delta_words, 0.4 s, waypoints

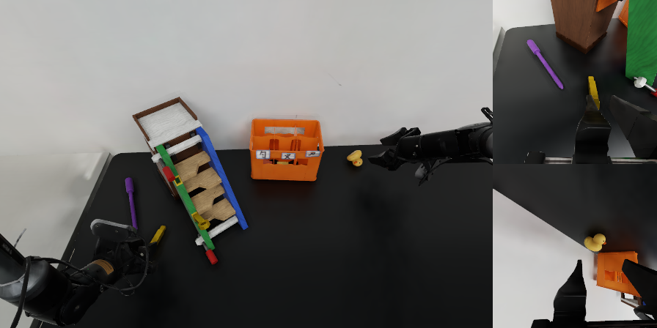R 349 543 505, -46 68 57, -66 17 -73, 66. L -264 584 258, 21 69 69, 96 -1 -29, 30. Camera 628, -3 76 65, 100 4 0

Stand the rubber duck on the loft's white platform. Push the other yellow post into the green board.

R left 3 down 25 near 3 tipnear 6 cw 4 tipleft 11 open 1 L right 2 up 5 away 3 tipaway 1 tipright 1
